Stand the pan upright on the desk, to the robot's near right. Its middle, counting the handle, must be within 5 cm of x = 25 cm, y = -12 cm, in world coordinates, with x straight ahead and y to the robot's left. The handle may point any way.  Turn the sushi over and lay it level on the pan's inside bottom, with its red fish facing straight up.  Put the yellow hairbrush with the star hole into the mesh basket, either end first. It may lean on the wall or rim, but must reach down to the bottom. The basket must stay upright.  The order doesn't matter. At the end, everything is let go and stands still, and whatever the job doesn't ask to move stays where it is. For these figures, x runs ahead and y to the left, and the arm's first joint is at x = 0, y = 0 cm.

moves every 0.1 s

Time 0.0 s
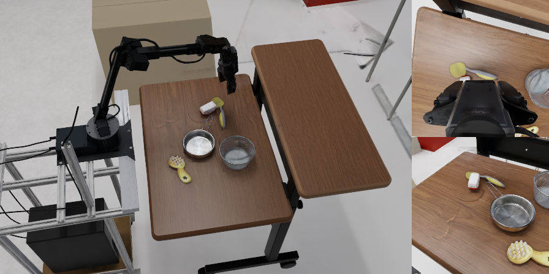C553 R513733477508600502461502592051

R499499496501506500500
R497497495504511499500
R490500483504519500500
R484504469504526502500
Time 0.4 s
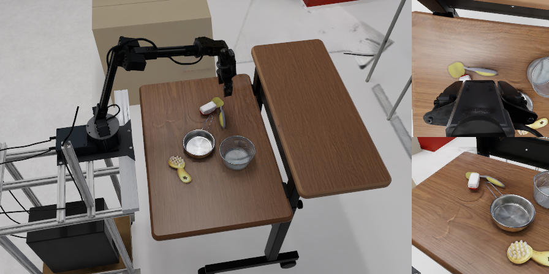C553 R511735473508600501478501598051

R478507456504530502500
R474509449503533501500
R471511447503533502500
R472511447504532502500
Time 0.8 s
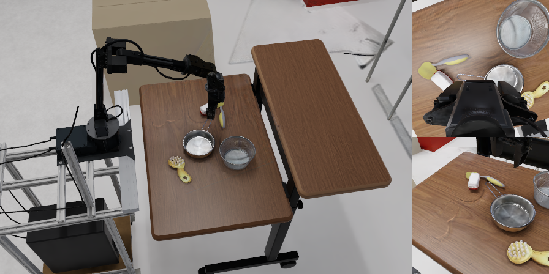C553 R501740453505600499521499598051

R472513448504531501500
R472515447503531501500
R471519448503532501500
R471522448502532502500
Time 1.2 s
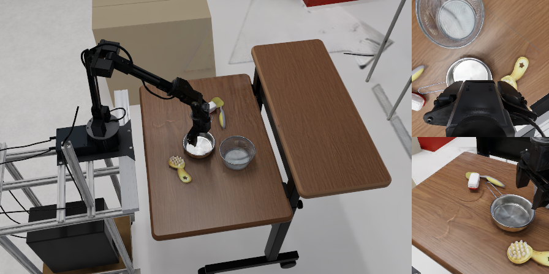C553 R490747432503600500558499581051

R473524452502529502500
R475525457502527502500
R480524467502522501500
R485525476502517501500
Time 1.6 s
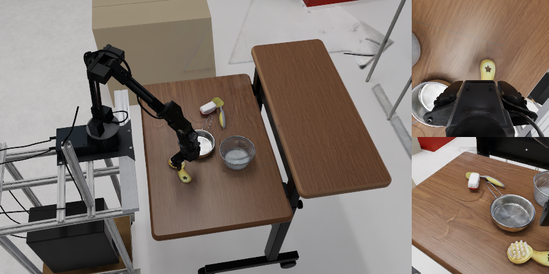C553 R482756416501600499580500560051

R491521487501510500500
R494517495502505500500
R497509500502502500500
R499503501
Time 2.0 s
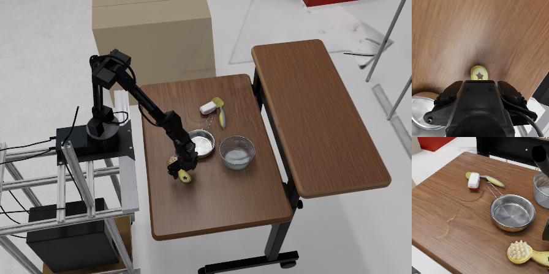C553 R481761413500600500583500556051

hold
hold
hold
R499504501
R499507500
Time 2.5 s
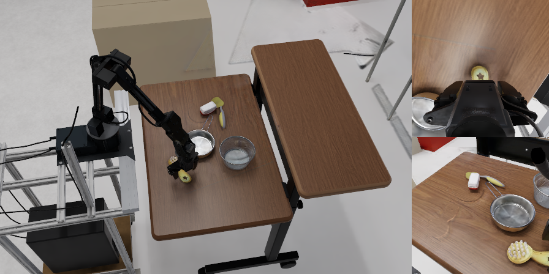C553 R481762413501600500584499555051

R499508500500500501500
R499508500
R500506501
R500505501
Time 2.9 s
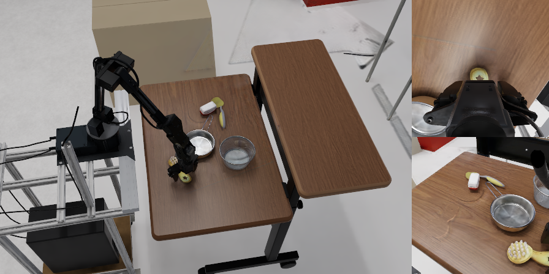C553 R481765413500600500584500555051

R500506500
R499508501
R499508501
R499508502
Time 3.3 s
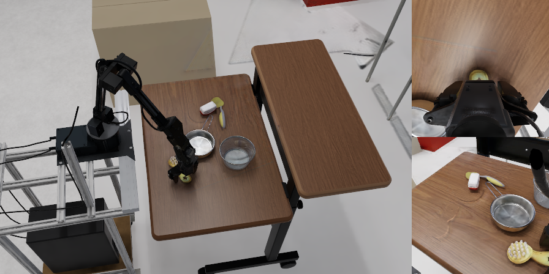C553 R481767413500600500584500555051

R500508501
R499509501500501500500
R500506502
R500500500
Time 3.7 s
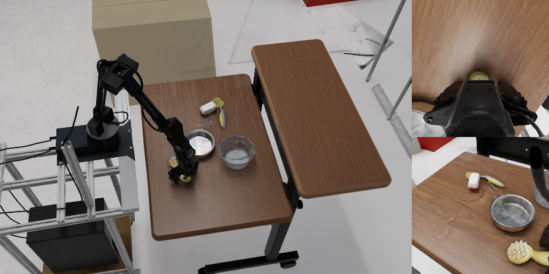C553 R481768413501600500583499555051

R500500500
R500502501
R500502501
R499502501500500500460
R500501501500500500460
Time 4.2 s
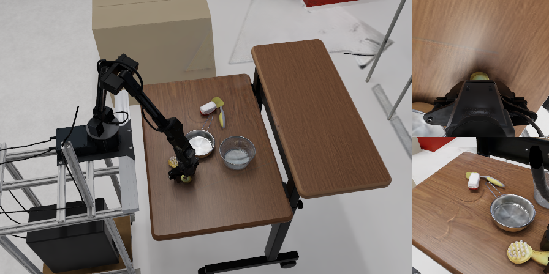C553 R481768412502600500583499555033

R499501501500500501463
R499501501500500500471
R499501501500500500471
R500501500500500500471
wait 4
R501490500
R502479499499500499490
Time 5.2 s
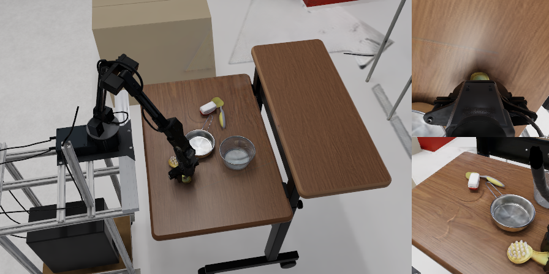C553 R481768413501600500584499555029

R513465502496499496490
R525453506493497493490
R541453509487494489490
R555456511483493486490
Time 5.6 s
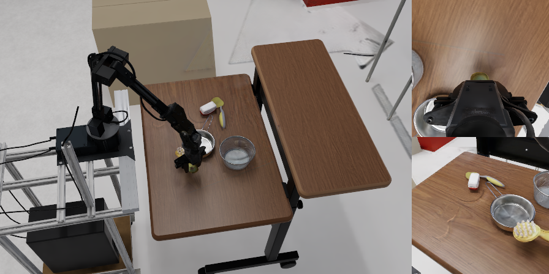C553 R487757414506600492585499553029

R561462515482492485490
R564466517481492484490
R561472517482492485490
R556478517483493487490
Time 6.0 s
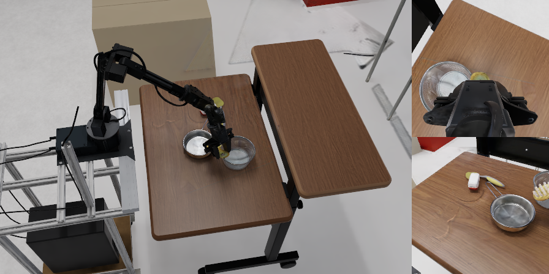C553 R510745418526591468580498560029

R547485515486495489490
R540489513488495490490
R527495510492496493490
R517498507496497496490
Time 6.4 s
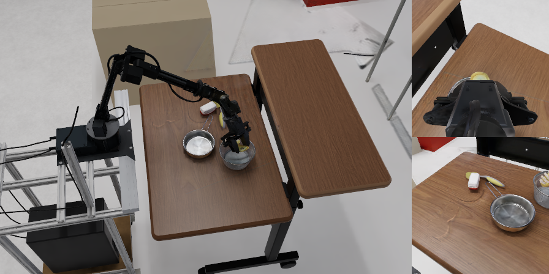C553 R524743422537581456577500564029

R509497503498499498490
R507492501498500497490
R505489501499499497490
R505489502499499497490
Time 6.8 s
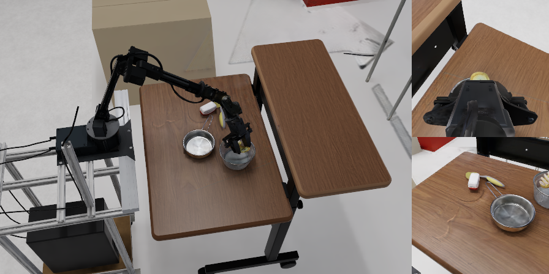C553 R526745423537581454577501564029

R505489502499499497490
R504490502
R504492501
R502494500
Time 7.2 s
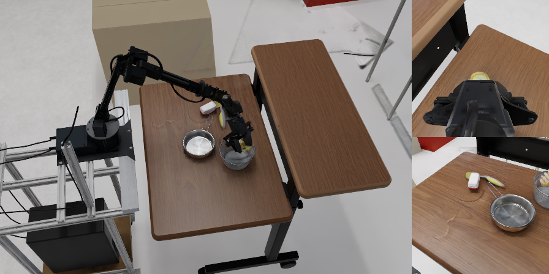C553 R527744423538580455577500564029

R501497500
R500498500
hold
R499508500
R498518501
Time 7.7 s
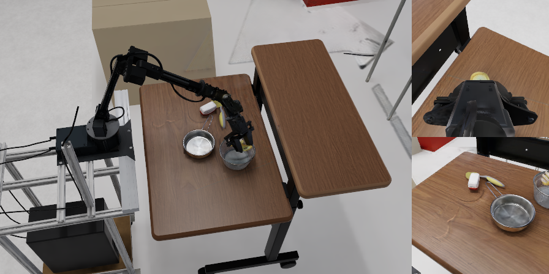C553 R528743423541579454576498565029

R498526502
R497532501
R496532501501500503490
R496528500501500503490
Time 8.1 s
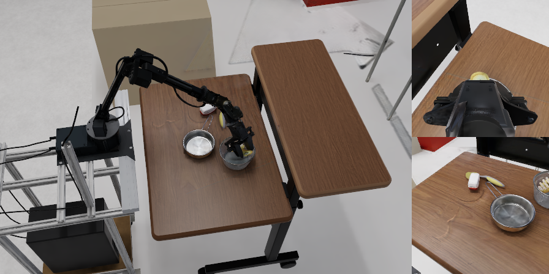C553 R528751423542578454576497565029

R496520500
R496516501
R496511500
R497508500
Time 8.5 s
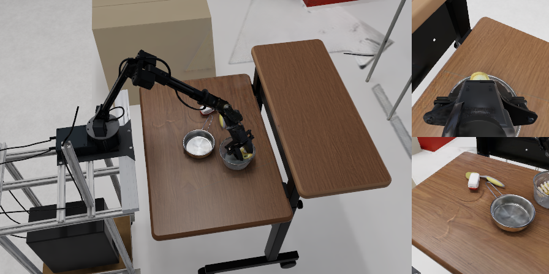C553 R528754423542578454576498565029

R497507500
R496507500
R497506500
R497506501
R497505500
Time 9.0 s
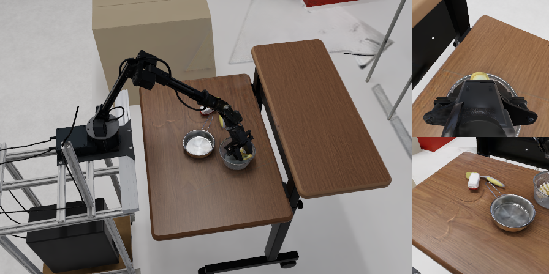C553 R528756423541579454576498565029

R498503500
hold
hold
R499501500500500500514
R500501500500500500509
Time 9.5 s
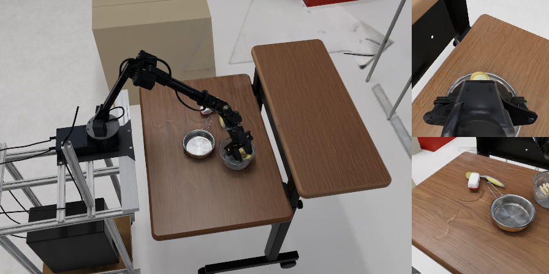C553 R528756423541579454576498565034

R499501500500500501506
hold
hold
hold
R502487499500501499500
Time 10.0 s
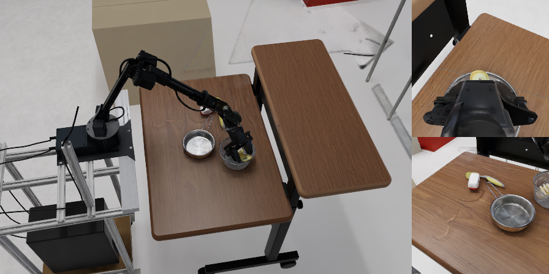C553 R527756423541579454576498565038

R502475499500501498500
R496471507504505498500
R489467514510510498500
R481475526517517499500
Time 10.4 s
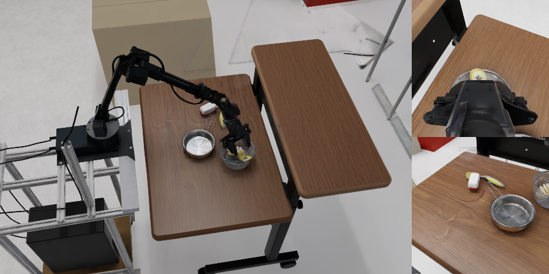C553 R525749425538582456580495560038

R474482536523523499500
R471491540524526501500
R469496541523527503500
R468503540521528506500
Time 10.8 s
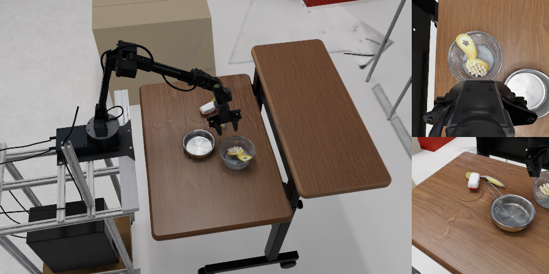C553 R513745441522595477597481515038

R468506539519528507500
R471512536516525508500
R474517532514522509500
R480518524511518508500
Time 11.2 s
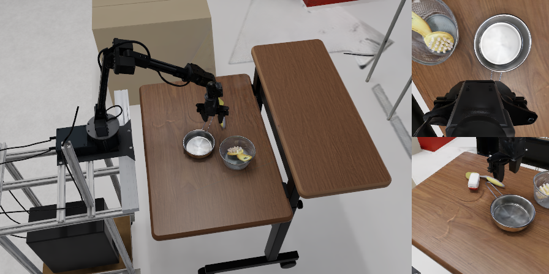C553 R503750454508599494597490476038

R485518518508514507500
R491516511504507504500
R494514506
R497508504
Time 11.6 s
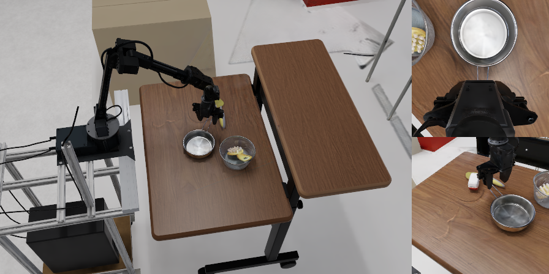C553 R499756458503600498595497468038

R498503502
hold
hold
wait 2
R500505498501502500500
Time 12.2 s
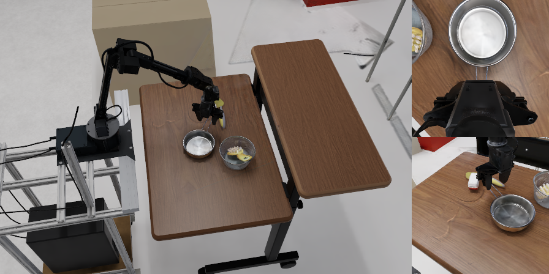C553 R499757458503600499594497467038

R501510495
R500514495
R499515496500502501500
R499512496
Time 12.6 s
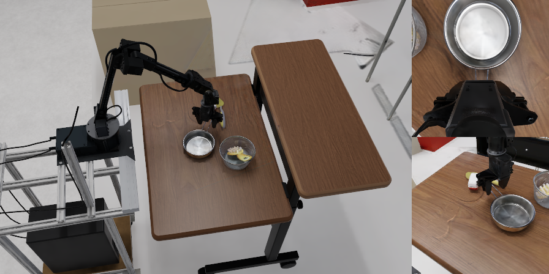C553 R499761458503600499594497467038

R499509497
R500505497
R500502497
R500501497500501500462
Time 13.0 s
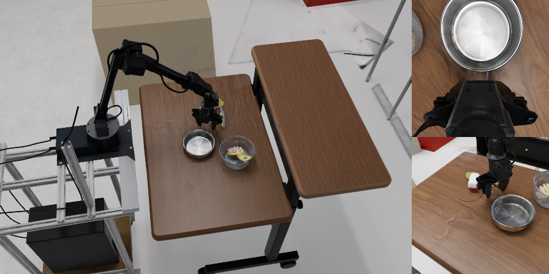C553 R499763458502600499594497467030

R500501497500500500462
R500500497500501501477
R501500498500501500482
R500500498500500500482
R500500499500500500482
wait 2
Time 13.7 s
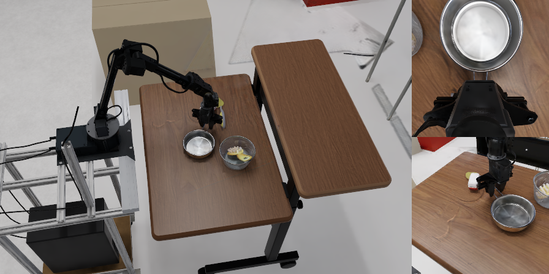C553 R499763458502600499594497466019

hold
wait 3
R501488499
R503475499500500499490
R493473483500494499490
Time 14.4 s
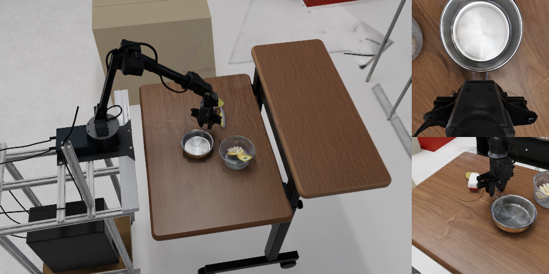C553 R498762457500600499594499466019

R485472468501487498490
R481480455500486498490
R478490449500486498490
R480501454500487499490
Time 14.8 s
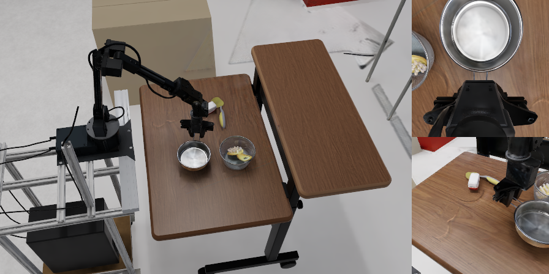C553 R490755440501600500600499492019

R482508459500490500490
R490516476500495500490
R496522490
R499519498
